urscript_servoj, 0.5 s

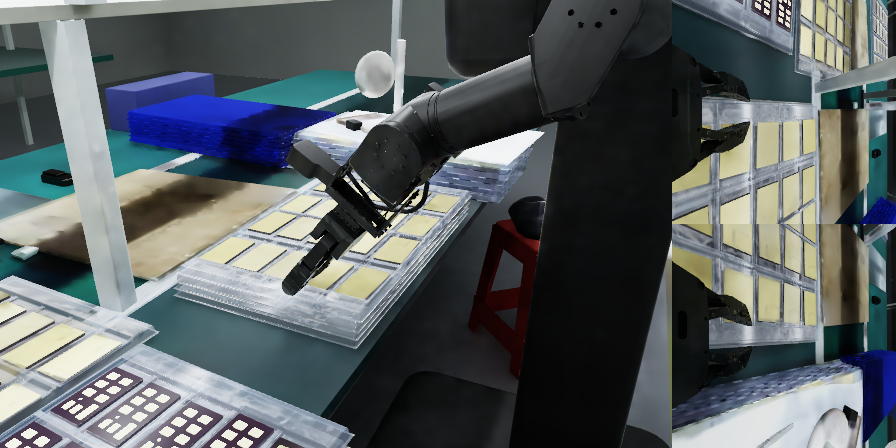R joints 55 -20 -3 -120 -24 22 -9, 170 -312 64, 59 -2 -81, -4 -100 0, 42. L joints 53 21 -1 -124 22 28 13, 187 261 64, 58 -1 -81, -3 -100 -1, 41. Camera -225 979 516, 40 -83 -39, -90 -43 0
servoj([0.9664, -0.3559, -0.0507, -2.0895, -0.4256, 0.3827, -0.1623]) # right
rq_move(141) # right
servoj([0.9288, 0.3628, -0.0227, -2.1593, 0.3787, 0.4801, 0.2284]) # left
rq_move(145) # left

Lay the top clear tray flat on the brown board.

servoj([0.9976, -0.3597, -0.0682, -2.1424, -0.4419, 0.4192, -0.1697]) # right
rq_move(255) # right
servoj([0.9503, 0.3646, -0.0120, -2.2037, 0.3908, 0.5119, 0.2356]) # left
rq_move(255) # left
